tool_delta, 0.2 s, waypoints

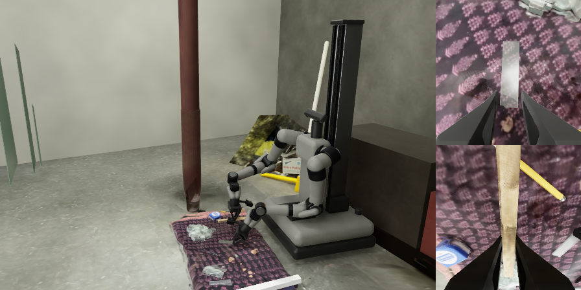R 99 1046 1962, -1 100 0, 16 0 -99, 18. L 96 1099 1792, -54 83 10, 19 0 98, 35. Camera 1116, 0 29 96, 100 0 0

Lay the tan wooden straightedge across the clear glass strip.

R500500500500500500486 L503500500500501500501
